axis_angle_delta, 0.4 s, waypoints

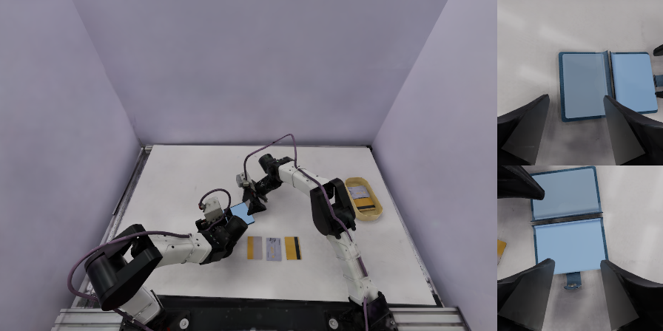R 391 35 39, -28 78 -56, 95 32 -3, 57. L 303 137 44, 83 25 -50, 36 -92 14, 72. Camera -121 20 857, 66 1 -75, 0 -100 -1

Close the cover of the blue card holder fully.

right position: -0.3 0.3 0.5; rotation: 0.66 0.09 0.75 1.4; gripper: 5.6
left position: 0.0 0.0 0.0; gripper: 7.2
